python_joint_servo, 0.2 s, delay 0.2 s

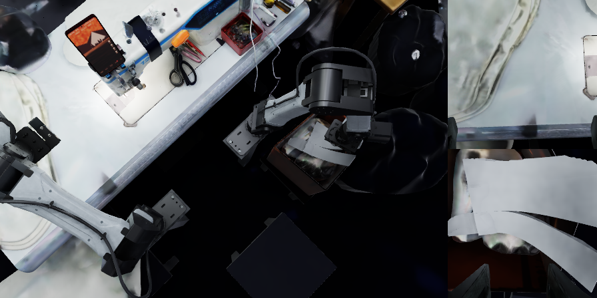R joints -141 110 41 -16 -2 -65, -211 -388 -76, -6 -8 -100, -97 -24 7, 43. L joints 12 78 98 -82 6 12, 284 253 308, 47 -1 -88, -2 -100 0, 98. Camera -117 42 1075, 13 -12 -98, -70 -72 0
right.servo_j([-2.453, 1.918, 0.716, -0.276, -0.027, -1.133])
right.gripper.move(0.043)
left.servo_j([0.212, 1.355, 1.703, -1.435, 0.106, 0.211])
left.gripper.move(0.098)

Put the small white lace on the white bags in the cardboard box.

right.servo_j([-2.497, 1.707, 0.768, -0.589, -0.111, -1.192])
right.gripper.move(0.044)
